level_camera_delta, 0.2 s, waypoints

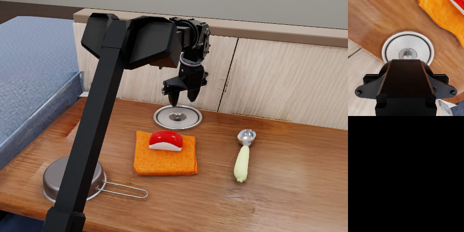R 18 365 705, -13 96 25, -88 0 -47, 38. Camera 419, 0 50 87, 100 0 0

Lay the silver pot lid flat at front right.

R496507506497503499501
